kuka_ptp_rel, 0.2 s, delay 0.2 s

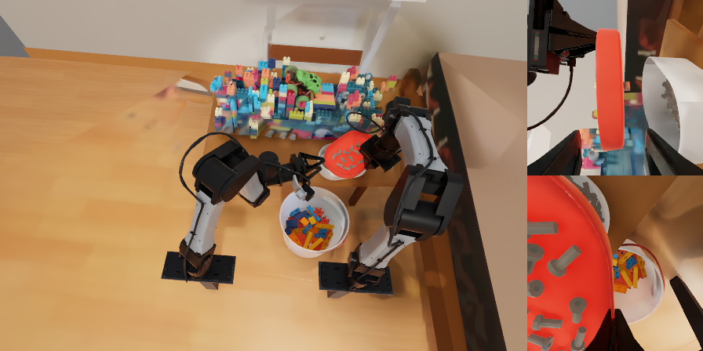R joints -9 95 79 -70 -5 39, 311 -265 140, 8 8 -99, -74 -66 -11, 2. L joints -36 118 37 80 35 90, 311 -114 129, 33 -94 0, 0 1 -100, 47. Camera -179 37 891, 50 2 -87, 6 -100 1

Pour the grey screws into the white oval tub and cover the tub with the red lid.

R: GRIP(0.0)
L: PTP_REL {A1 -0.57, A2 0.44, A3 1.03, A4 -0.63, A5 -0.59, A6 -0.08}
L: GRIP(45.9)
